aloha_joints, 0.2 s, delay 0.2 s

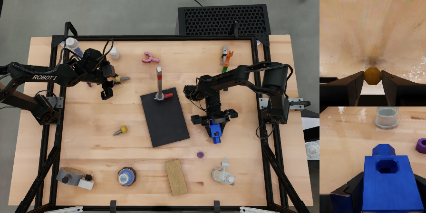R joints -15 120 53 -58 -52 -133, -72 -226 27, -86 -14 -50, -16 99 0, 42. L joints 41 89 25 10 17 23, 162 188 24, 14 -62 -77, 98 22 0, 26. Camera -160 -3 949, 21 1 -98, 0 -100 -1
[0.716, 1.553, 0.434, 0.173, 0.297, 0.397, 0.32, -0.267, 2.097, 0.930, -1.014, -0.909, -2.313, 0.53]

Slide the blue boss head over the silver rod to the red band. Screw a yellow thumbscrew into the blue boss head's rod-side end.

[0.720, 1.448, 0.442, 0.094, 0.338, 0.323, 0.00, -0.275, 2.026, 0.971, -1.116, -0.903, -2.287, 0.00]
